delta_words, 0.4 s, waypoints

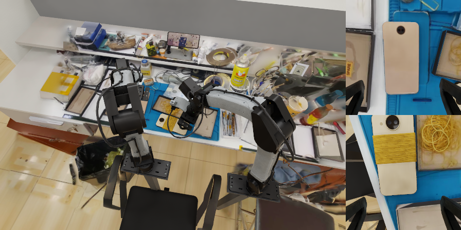R 62 754 444, -26 96 12, 42 0 91, 98. L -180 746 569, 6 94 33, 99 -2 -14, 98. Camera 838, 0 85 53, 100 0 0

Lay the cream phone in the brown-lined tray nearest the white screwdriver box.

R left 22 down 2 away 7 tipaway 1 ccw 3 tipleft 2 L left 4 down 12 away 1 tipnear 1
